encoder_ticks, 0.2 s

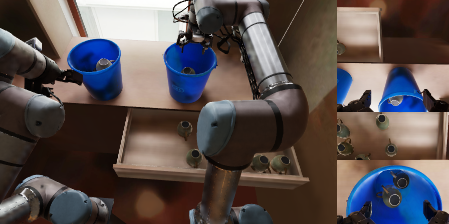R joints 97 -68 63 -91 -89 7, 657 -81 347, 12 3 -99, -1 100 2, 88. L joints 73 -127 112 -102 -82 -16, 367 358 423, 48 -1 -88, 0 100 -2, 88. Camera -92 -13 946, 57 2 -82, 7 -100 2
3153,1275,2763,1011,1032,2132,88,2873,600,3324,885,1110,1869,88

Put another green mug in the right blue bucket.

done
